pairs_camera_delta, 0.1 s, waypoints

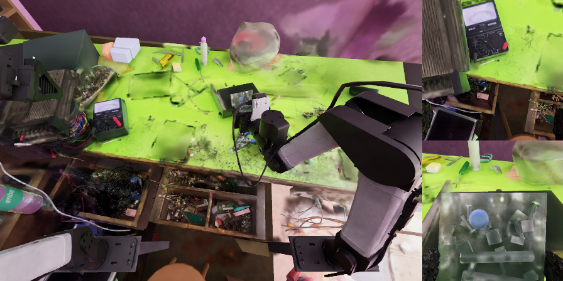R 121 -118 628, -28 -71 65, 96 -21 18, 83. L -339 -91 326, 0 4 100, 100 0 0, 94. Camera 544, 1 -50 -87

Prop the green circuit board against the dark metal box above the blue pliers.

R: position x=+6 y=+13 z=+10 rotation rx=-1.2 ry=+1.1 rz=-0.9 grip=-10 | L: position x=+0 y=+0 z=+0 grip=+1
